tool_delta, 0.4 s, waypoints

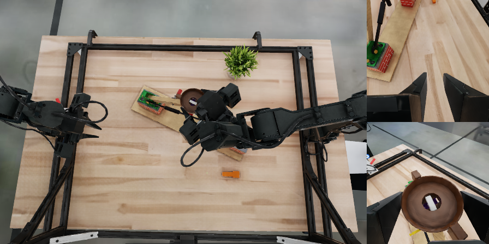R 29 636 206, -59 50 63, 73 0 68, 74. L -268 721 135, 65 75 -15, -23 1 -97, 21. Camera 913, 0 97 23, 100 0 0

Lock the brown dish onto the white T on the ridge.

R501502501485501509464 L500500500500499499501
